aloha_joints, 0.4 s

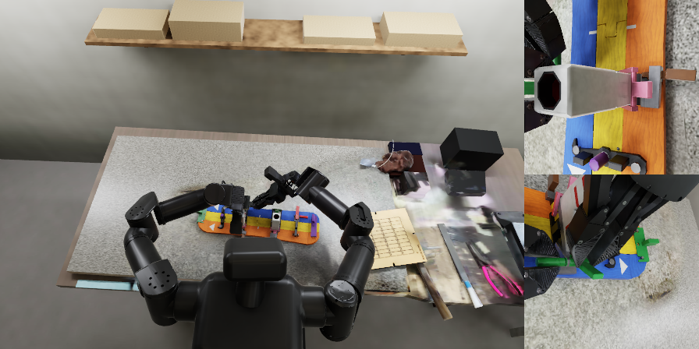R joints 114 -152 -102 -69 -43 26 56, 489 26 60, -14 74 -66, 97 -4 -25, 10. L joints -70 37 -83 -101 -48 -25 -74, 482 78 69, 38 -1 -92, 4 100 0, 19. Camera -151 -37 1344, 53 2 -85, 5 -100 0
[-1.230, 0.649, -1.452, -1.756, -0.835, -0.440, -1.293, 0.18, 1.985, -2.660, -1.775, -1.204, -0.746, 0.447, 0.984, 0.10]

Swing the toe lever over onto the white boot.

[-1.234, 0.651, -1.448, -1.761, -0.831, -0.438, -1.298, 0.19, 1.985, -2.656, -1.775, -1.212, -0.750, 0.453, 0.983, 0.00]
